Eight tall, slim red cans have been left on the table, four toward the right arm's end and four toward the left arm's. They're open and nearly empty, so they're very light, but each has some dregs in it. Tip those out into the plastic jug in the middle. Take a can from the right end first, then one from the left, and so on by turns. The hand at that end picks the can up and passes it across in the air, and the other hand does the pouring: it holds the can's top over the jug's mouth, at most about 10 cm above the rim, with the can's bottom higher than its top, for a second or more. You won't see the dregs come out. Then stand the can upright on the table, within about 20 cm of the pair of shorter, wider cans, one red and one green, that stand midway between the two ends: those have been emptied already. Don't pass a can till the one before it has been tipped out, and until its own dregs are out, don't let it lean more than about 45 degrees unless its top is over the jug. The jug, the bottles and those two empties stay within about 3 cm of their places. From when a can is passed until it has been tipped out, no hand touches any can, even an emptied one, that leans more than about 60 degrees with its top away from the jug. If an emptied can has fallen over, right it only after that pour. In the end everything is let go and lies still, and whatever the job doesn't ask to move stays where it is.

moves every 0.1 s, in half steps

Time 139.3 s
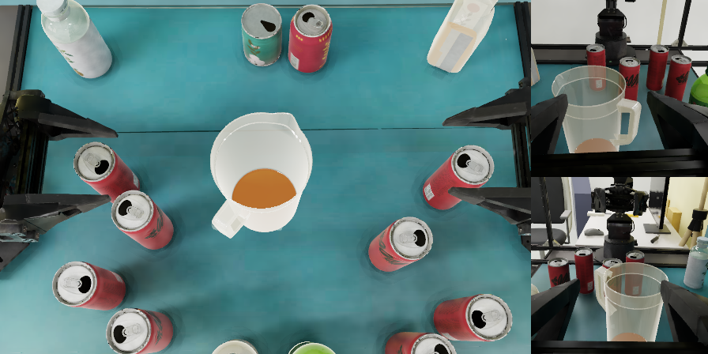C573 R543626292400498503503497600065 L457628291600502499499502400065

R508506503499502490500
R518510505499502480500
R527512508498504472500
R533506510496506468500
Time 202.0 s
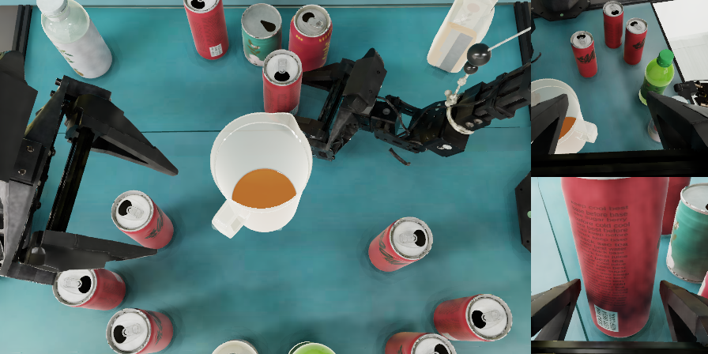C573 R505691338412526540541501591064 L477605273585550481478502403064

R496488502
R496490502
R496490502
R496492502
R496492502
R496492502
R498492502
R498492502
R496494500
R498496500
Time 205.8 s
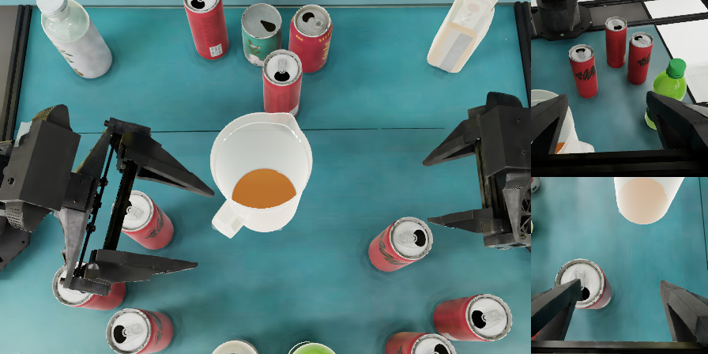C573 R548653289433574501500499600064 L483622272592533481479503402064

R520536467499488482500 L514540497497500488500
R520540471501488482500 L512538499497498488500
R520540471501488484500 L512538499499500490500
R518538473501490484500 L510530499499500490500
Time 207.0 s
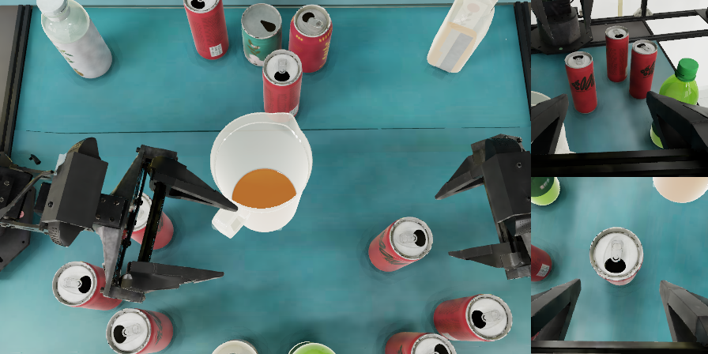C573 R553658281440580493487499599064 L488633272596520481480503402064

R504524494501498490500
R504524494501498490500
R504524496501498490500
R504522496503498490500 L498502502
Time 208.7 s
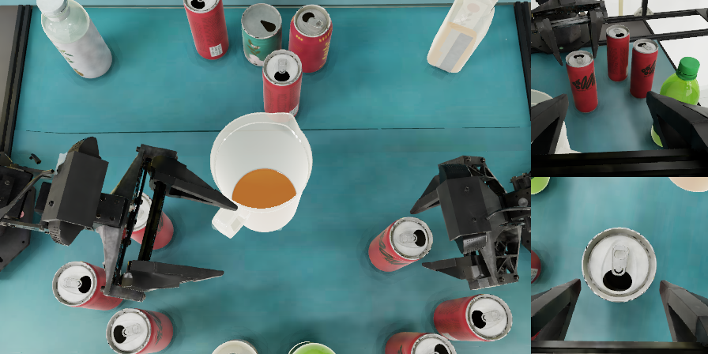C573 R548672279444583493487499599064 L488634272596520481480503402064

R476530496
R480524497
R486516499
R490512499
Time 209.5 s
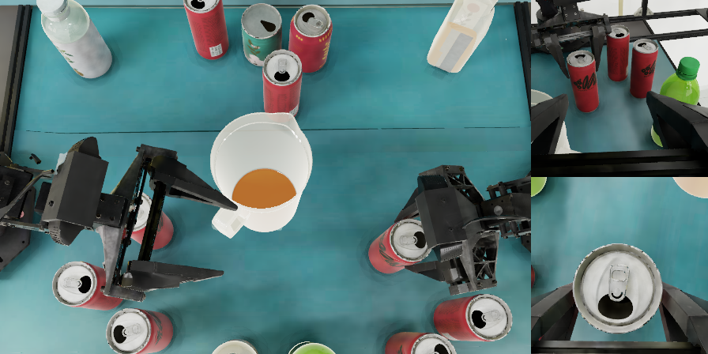C573 R545677278444583492485499599056 L488634272596520481480503402064

R500500504500502500488
R500488502
R498476502
R490456501
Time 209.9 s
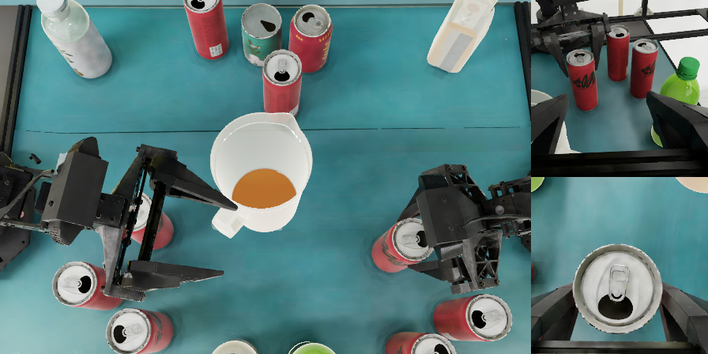C573 R546676279446584493485499599056 L488634272596520481480503402064

R480436499
R462418495500500506490
R448410492500500506490
R429402489500500506490
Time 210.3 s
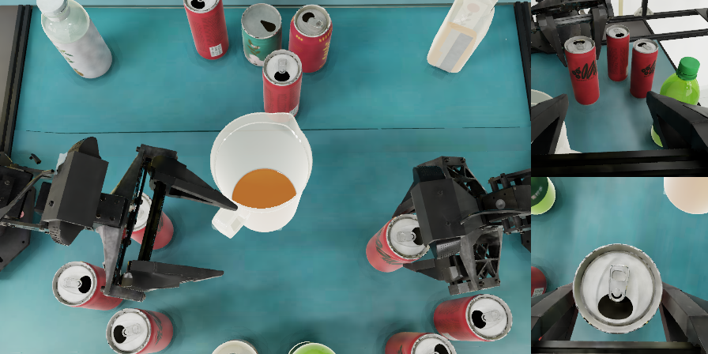C573 R540665277446584493485499599056 L488634272596520481480503402064

R415402488
R403398485
R399398485
R397396484
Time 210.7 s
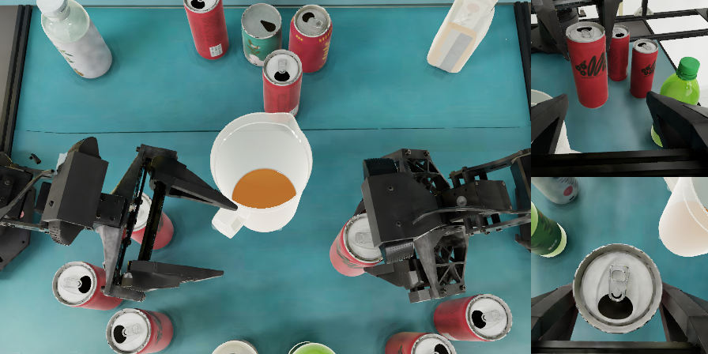C573 R525650274446584493486499599056 L488634272596520481480503402064

R397396484
R401398485
R405398487
R415406488
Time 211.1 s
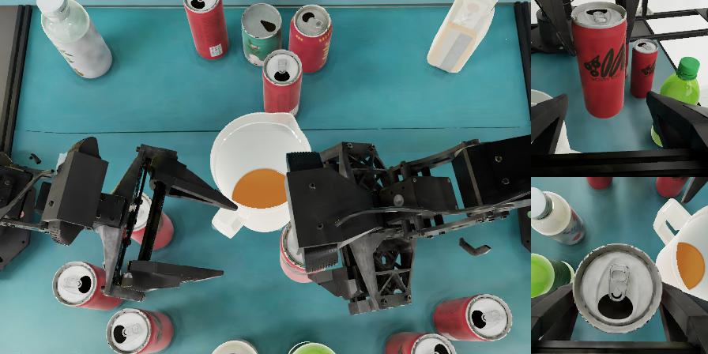C573 R509637271446584493485499599056 L488634272596520481480503402064

R424412491500500506490
R454434497500500506490
R478456502500500506490
R492468505500500506490
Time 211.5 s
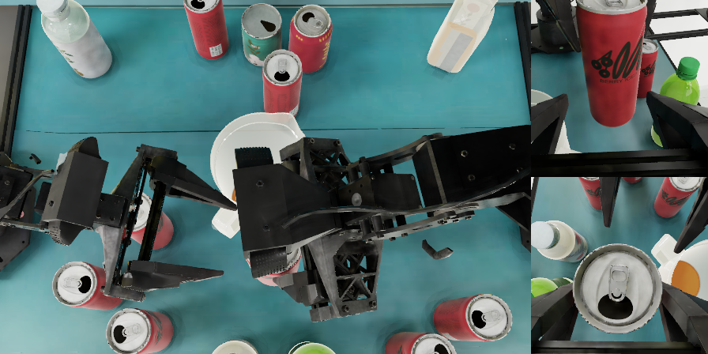C573 R501631270447584493485499599056 L488634272596520481480503402064

R496470506499500508490
R498472506499502508490
R498472504499502508490
R498472504499500508490
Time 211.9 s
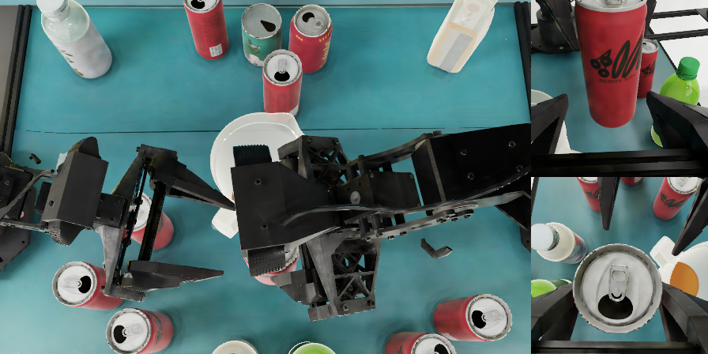C573 R501630270446584493485499599056 L488634272596520481480503402064

R500478502
R502482502
R502486502
R502494500
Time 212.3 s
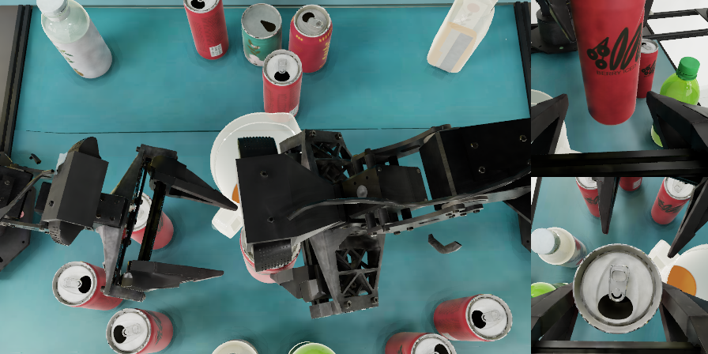C573 R501628270444583493486499599056 L488634272596520481480503402064

hold
hold
hold
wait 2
L523500494
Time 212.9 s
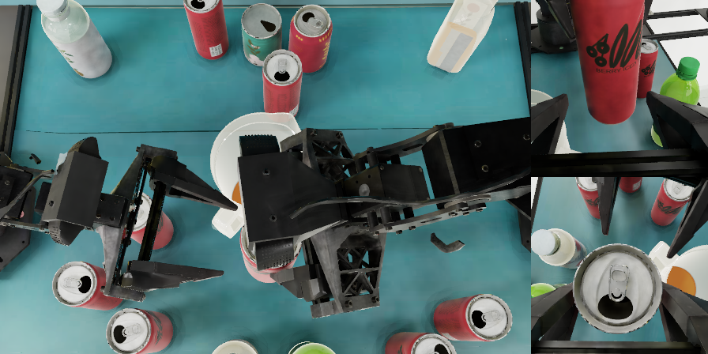C573 R501627270444582493486499599056 L488634272596521481480503402064

L545502485
L561502484
L563500483
L551498484
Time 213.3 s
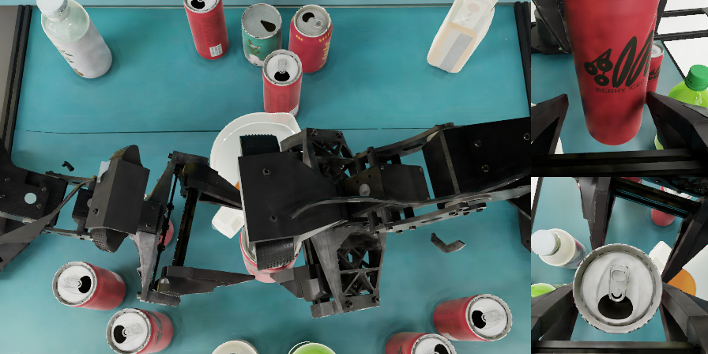C573 R501627270443582493486499599056 L496636271596522482481503402064

L539496485
L525490490500502496479
L515488491500502496479
L508488495500502496487
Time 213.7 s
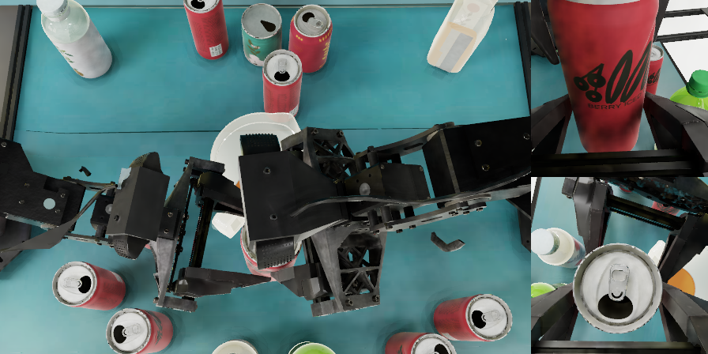C573 R501627271444582493486499599056 L499637270596522481480502402055

L508488495500502496489
L508486495500502496489
L508486495500502496489
R498500500500500500514 L506488496
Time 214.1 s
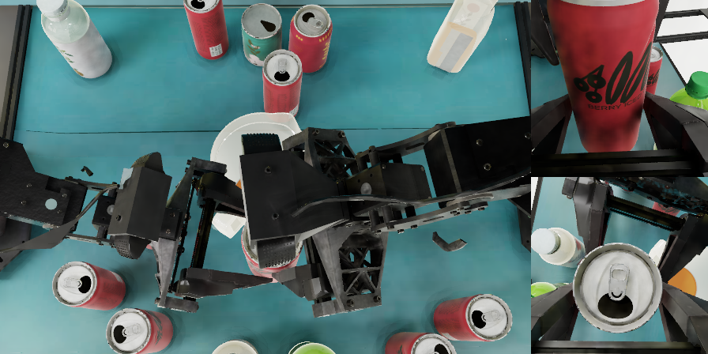C573 R501627270444582492486500599056 L500637270596522481480502402055

R498500500500500500510 L504488496
R498502500500500498507 L502492498
hold
hold
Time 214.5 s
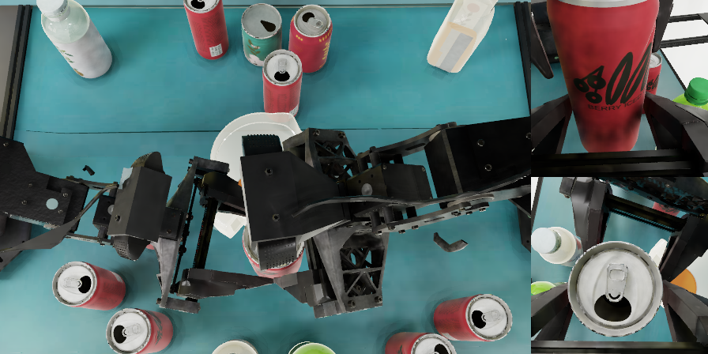C573 R501627270444582492486499599064 L501635269596520480479503402055

R496502500
R518480503500500502500
R541460509500500506500
R549452510499500508500
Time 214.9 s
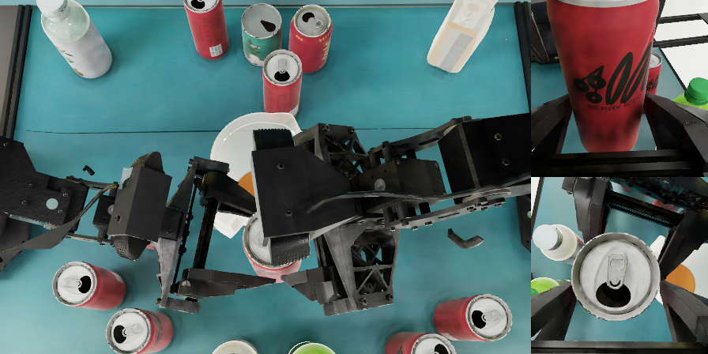C573 R504624271443582492486499599064 L501635269596520480479503402055

R559450510497500512500 L498504502494498502490
R565454513497500516500 L496506504486496503490
R561456512497500518500 L496506504484494503490
R555460510496500526500 L491512507475492506490
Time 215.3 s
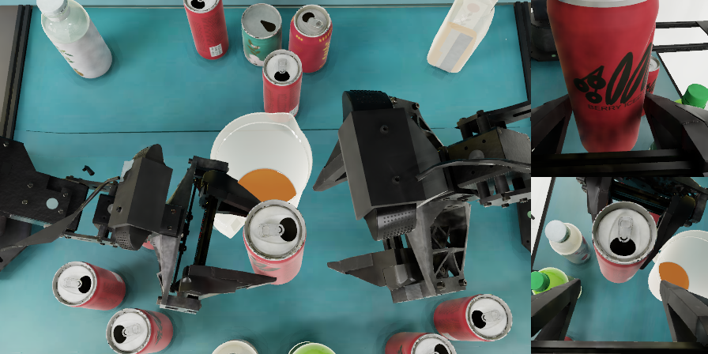C573 R514615273435575491486499599064 L501635270596519481482495402055

R551464510494500532500 L489516509467490508490
R547466509493500538500 L489518511461490509490
R544472507493500538500 L489516513461490507490
R536480507494500532500 L489514517461488507490
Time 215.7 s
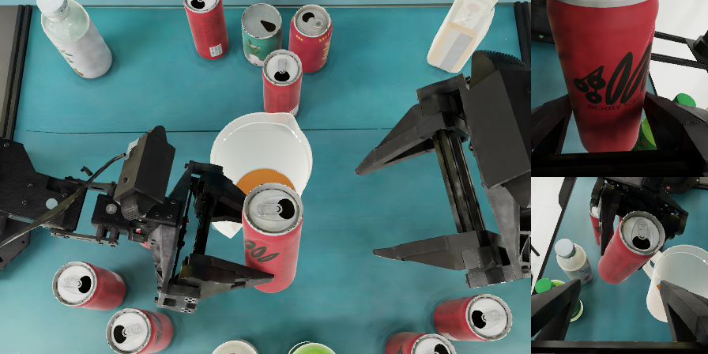C573 R521608274420558489486500599064 L500637270596519482488470405055

R530488504494500526500 L491514519461488507490
R516500503497500514500 L491510517461488507490
R506508500 L491508519461488507490
R500514500 L493506518461488507490
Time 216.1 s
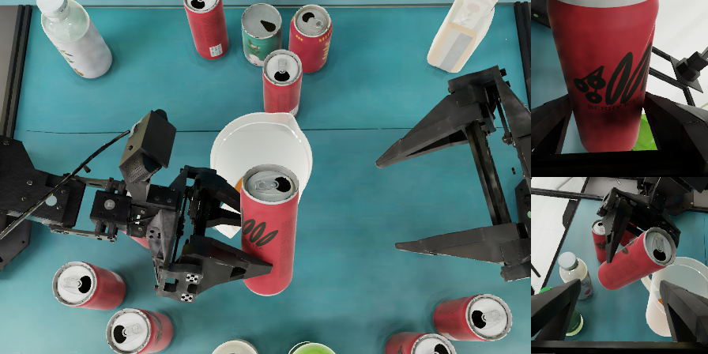C573 R524606275414550488486500599064 L499639272597519483496446416055

R500516500 L495502520461486507490
R500514500 L499498520464486505490
R500512500 L499496520462486505490
R498510500 L503490520462486505490
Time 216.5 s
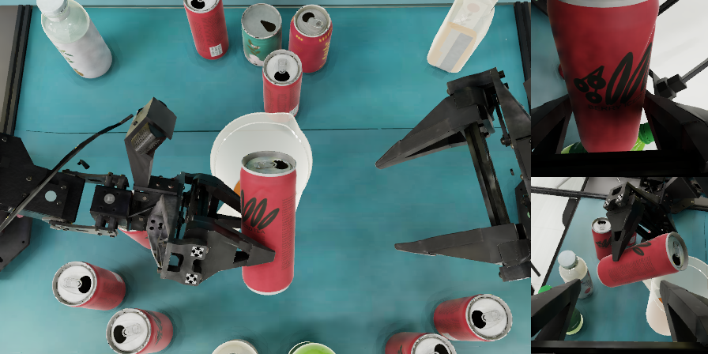C573 R524607275414550488486500599064 L499638274597518485503428430055

R498508500 L504486522462488505490
R498506498 L509480521464488505490
R498504500 L511476519472490502490
L511474515478490500490
